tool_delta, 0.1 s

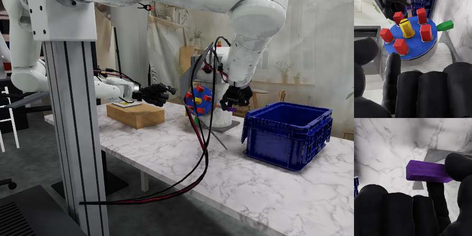R 193 241 947, -58 76 29, -73 -34 -59, 12, tips -7 -146 192, 0 -157 183, -30 -138 94, -13 -136 83, 2 -128 80. L -27 188 1038, 74 -35 -57, 65 55 52, 21, tips -30 153 183, -20 170 179, -29 139 86, -18 136 76, 1 130 70. Camera 371, 0 29 96, 100 0 0

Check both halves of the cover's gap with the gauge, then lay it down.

R495505504502500501488t499500500i500500500 L500500500500500500503t500500500i500500500
